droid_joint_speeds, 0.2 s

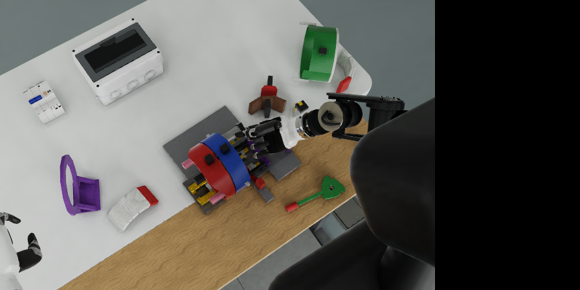R joints 35 -24 32 73 15 -22 -23, 445 -62 122, 69 67 27, 53 -22 -82, 22, tips -110 116 151, -124 163 166, -106 114 121, -122 112 104, -143 110 95. L joints -19 80 -31 -99 67 33 -4, 416 408 291, 46 -64 -61, 88 24 42, 27, tips 48 113 187, 51 175 197, 52 125 145, 71 130 131, 93 133 126. Camera 27 244 1173, 36 -22 -91, -52 -85 0

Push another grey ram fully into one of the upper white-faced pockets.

[0.01, 0.04, 0.00, 0.01, -0.01, -0.06, 0.02, 1.00, 0.000, 0.000, 0.000, 0.000, 0.000, 0.000, 0.000, 0.000, 0.000, 0.000, 0.000, 0.000, 0.000, 0.000, 0.000, 0.00, 0.00, 0.00, 0.00, 0.00, 0.00, 0.00, 0.69, 0.000, 0.000, 0.000, 0.000, 0.000, 0.000, 0.000, 0.000, 0.000, 0.000, 0.000, 0.000, 0.000, 0.000, 0.000]
